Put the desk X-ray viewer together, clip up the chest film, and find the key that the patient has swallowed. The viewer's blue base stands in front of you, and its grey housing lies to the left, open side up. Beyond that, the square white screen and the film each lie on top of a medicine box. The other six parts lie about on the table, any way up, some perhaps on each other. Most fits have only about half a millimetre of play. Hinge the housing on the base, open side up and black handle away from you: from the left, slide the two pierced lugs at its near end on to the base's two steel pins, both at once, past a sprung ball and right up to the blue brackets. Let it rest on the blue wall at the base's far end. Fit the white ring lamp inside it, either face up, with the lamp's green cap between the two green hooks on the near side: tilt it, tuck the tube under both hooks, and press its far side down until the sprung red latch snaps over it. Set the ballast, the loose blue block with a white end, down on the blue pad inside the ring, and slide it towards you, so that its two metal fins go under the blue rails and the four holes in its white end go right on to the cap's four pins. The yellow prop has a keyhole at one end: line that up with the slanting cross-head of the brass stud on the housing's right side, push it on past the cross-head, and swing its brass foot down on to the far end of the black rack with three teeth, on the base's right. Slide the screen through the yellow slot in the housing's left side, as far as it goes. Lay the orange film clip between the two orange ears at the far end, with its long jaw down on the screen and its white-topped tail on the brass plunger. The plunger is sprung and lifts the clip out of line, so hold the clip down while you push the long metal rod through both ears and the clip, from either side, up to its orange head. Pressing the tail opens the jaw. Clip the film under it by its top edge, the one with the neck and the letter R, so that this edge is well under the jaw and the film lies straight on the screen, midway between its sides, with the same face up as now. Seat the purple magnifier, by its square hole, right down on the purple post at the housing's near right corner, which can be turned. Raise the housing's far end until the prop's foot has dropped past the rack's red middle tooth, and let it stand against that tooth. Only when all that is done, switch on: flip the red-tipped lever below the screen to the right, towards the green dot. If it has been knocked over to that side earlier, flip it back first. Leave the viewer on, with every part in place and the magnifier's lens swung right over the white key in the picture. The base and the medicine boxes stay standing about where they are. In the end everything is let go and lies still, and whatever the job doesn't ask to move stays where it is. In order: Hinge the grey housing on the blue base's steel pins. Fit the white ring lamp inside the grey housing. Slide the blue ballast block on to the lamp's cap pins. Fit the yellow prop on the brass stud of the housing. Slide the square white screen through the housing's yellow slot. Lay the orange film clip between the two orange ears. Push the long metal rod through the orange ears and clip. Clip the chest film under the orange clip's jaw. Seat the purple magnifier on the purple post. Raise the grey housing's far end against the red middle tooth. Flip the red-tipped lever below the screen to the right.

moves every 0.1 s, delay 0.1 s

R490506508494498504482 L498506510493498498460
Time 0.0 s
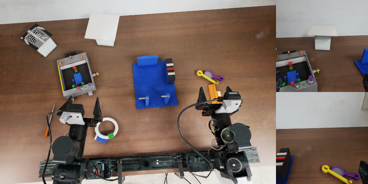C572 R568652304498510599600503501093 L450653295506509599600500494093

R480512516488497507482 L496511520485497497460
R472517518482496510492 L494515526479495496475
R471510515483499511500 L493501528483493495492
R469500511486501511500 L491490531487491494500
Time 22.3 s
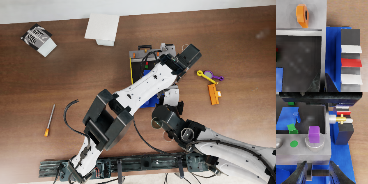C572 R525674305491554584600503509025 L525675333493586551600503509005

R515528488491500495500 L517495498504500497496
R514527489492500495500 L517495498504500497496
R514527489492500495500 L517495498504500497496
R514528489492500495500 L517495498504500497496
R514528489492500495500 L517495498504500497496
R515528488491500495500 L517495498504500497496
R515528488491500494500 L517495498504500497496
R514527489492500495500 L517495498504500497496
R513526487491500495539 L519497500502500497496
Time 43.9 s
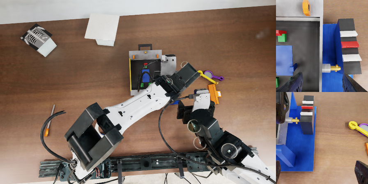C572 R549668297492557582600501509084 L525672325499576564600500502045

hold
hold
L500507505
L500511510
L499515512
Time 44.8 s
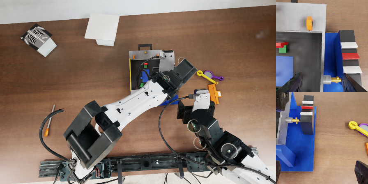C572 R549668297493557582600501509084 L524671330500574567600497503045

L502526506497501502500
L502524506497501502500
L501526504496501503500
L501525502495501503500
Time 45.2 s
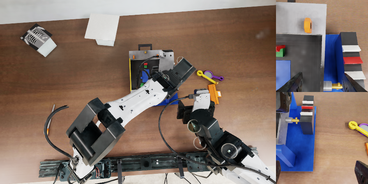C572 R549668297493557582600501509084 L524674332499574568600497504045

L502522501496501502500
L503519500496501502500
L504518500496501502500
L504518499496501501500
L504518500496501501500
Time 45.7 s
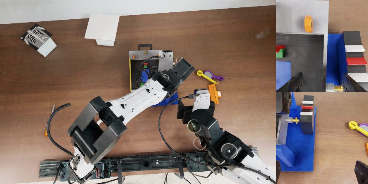C572 R549668297493557582600501509084 L523675332498574567600499504045

L504514500497501501500
L504506500
L504499501
L504496502
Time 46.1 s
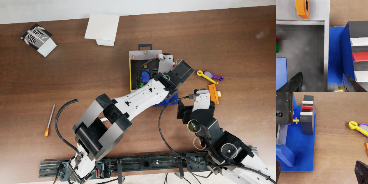C572 R549668297493557582600501509084 L523680332497576564600501503045

L502497501
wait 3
L500502502
L500505504
L500507505
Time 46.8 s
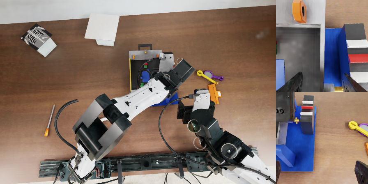C572 R549668297493557582600501509084 L524680332498576565600500503045

L499506505
L500503504
L501500503
L501500503
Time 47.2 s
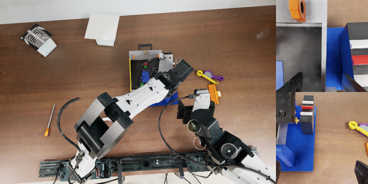C572 R549668297493557582600501509084 L524681333497577564600501503045

L501500503
L501500502
hold
hold
hold
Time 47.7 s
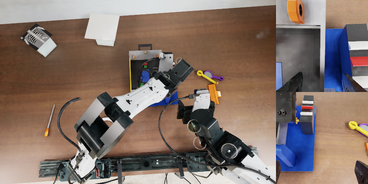C572 R549668297493557582600501509084 L524681333498576565600500503045

hold
L500500500500500500460
L500500500500500500460
L500500500500500500477
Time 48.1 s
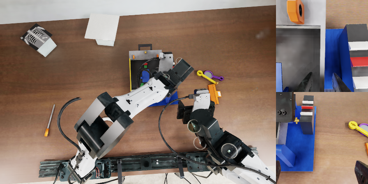C572 R549668297493557582600501509084 L524681333498576565600500503023

hold
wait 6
L498496502498499500496
L496492504497499499496
L494486505494498499496
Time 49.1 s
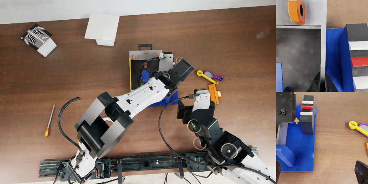C572 R549668297493557582600501509084 L524681333498577564600501503004

L492482507493498498496
R486502498 L493476508491496497496
R472503497 L494473507489495496496
R465503497 L499473505490496496496
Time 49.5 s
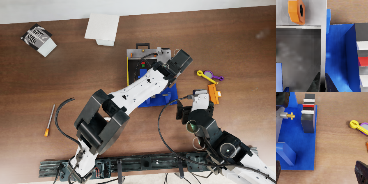C572 R548668297492557582600500509084 L521679333496584554600503503004

R468494501503505504500 L504475503492496494496
R474485505505507507500 L505480502495497495496
R477483506506507507500 L506486499497498496496
R478484506505506507500 L505490498499498497496
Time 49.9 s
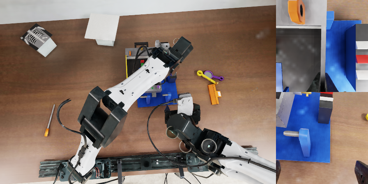C572 R538674294493562578599495512084 L521675333497591541600501506004

R479486505505504506500 L504491497500498498496
R482486505505504506500 L504490497
R483487505505503506500 L503488499502498499496
R484487505504503506500 L503487500502498499496
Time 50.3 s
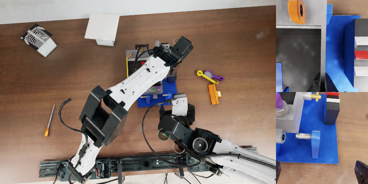C572 R534675294494561579599496511084 L521675332498593538600500506004

R484487505504502505500 L503487501503498499496
R483487504504502505500 L503488501503498499496
R483488504504502505500 L502488501503499500496
R485488504504502505500 L502488501503499500496
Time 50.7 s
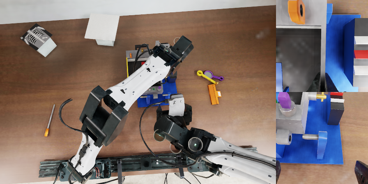C572 R531675294494561579599497510084 L521675332498593537600500507004

R488487505504502505500 L501489502503499500496
R490486505504502505500 L500492502503499500496
R491486504504501504500 L499494501
R491486504504501504500 L499494501
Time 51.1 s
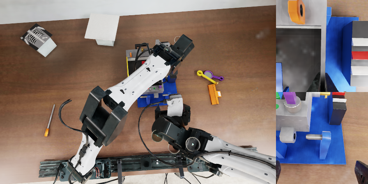C572 R530675294495561579600497509084 L522674332498593537600499508004

R491487504504501504500 L499494501
R493489504503501503500 L500495500
R496494502 L501495500
R498497501 L501496499
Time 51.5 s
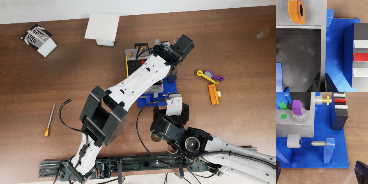C572 R528673295493559581600500508084 L521674333497592538600500509004

L501496499
L500496500
L500496500
L500496500
L500496500
L500496500
L499497500
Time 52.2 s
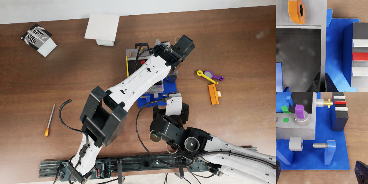C572 R527672295493558581600500508084 L521673333497592539600500508004

hold
hold
L499503499
L499503499
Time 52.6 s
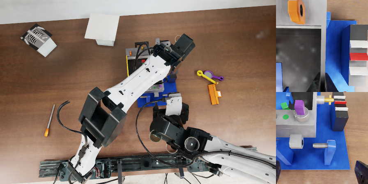C572 R527672295493558581600500508084 L522672333498592540600499508004

L499503499
L499503499
L499503499
L499503499
L499503499
L499503499
L501504499498500501496
L503505498
L506506499497500500496
L509506501497500499496
L510506501497500499496
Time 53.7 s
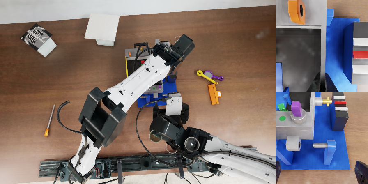C572 R527672295493558581600500508084 L521672332496592538600500509004

L511508502
L510512501497501499496
L509514501497501500496
L509514500497501500496
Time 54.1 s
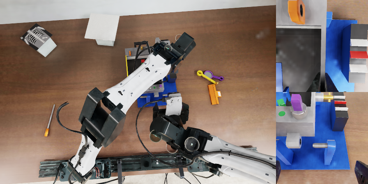C572 R527672295493558581600500508084 L521670332497592539600499509004

L507511499497501500496
L505506499
L503500501
L501498501
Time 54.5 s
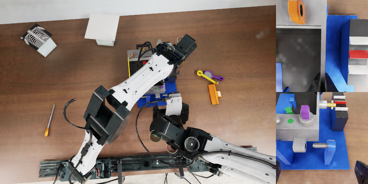C572 R527672295493558581600500508084 L523674332497593536600500508004

hold
hold
hold
L502500501
L504500501
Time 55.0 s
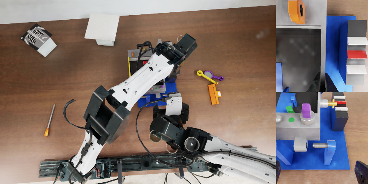C572 R527672295493558581600500508084 L524673332497593536600500508004

L506501501
L507502500
L505502500
L502501500
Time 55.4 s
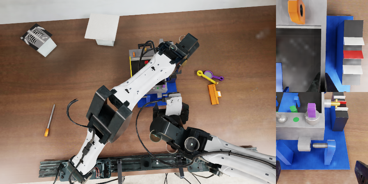C572 R527672295493558581600500508084 L525673332498593536600499508004

hold
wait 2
R500505507
R499509513
R501510511
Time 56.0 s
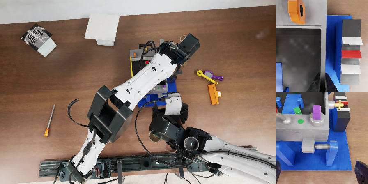C572 R526672296492557582600502508084 L526673332498593536600499508004

R505513509499499497500
R505513509
R507516508499500496500
R509518504498499495500
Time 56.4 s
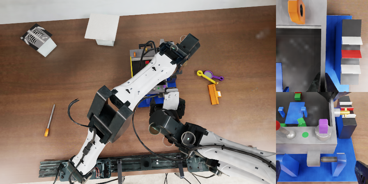C572 R524672301490556583600505508084 L526673332498593536600499508004

R509517503498499496490
R509515504498500496490
R509516504498500496495
R508515505498500496500
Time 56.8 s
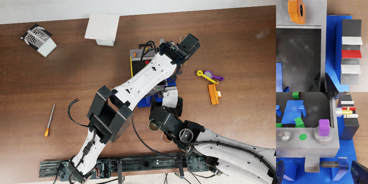C572 R524675303491556582600504509075 L526673332498593536600499508004

R508513503499500497500
R508512500498500497500
R509510498498500497500
R508509498
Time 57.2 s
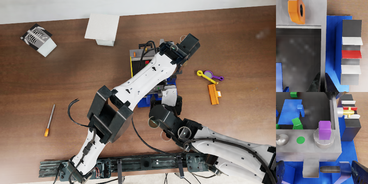C572 R524676305491556582600503509075 L526673332498593536600499508004

R508509498
R508509498
R508508498
R505505499
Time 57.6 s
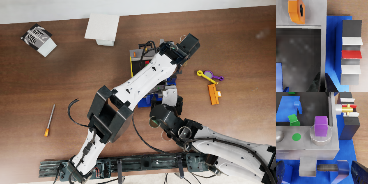C572 R525677304492557582600502509075 L526673332498593536600499508004

R502502500
hold
hold
R501500500501500500473 L500501500
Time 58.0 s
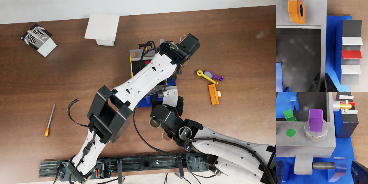C572 R526678304492558581600501509075 L526673332498593536600499508004

R500500500501501500473 L499502500498500500496
R500500500500501500488 L499502500
R497500500 L498503499
R498500500500500501493 L502502499
